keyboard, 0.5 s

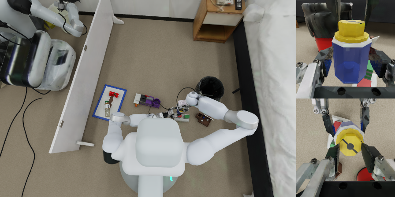R 324 1250 323, -2 100 -1, -15 0 99, 36. L 318 1291 321, 95 8 31, 31 0 -95, 58. Camera 1491, 0 95 32, 100 0 0

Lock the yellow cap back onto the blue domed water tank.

R> d2 w1 k1 e31 x36 L> a1 f1 x41
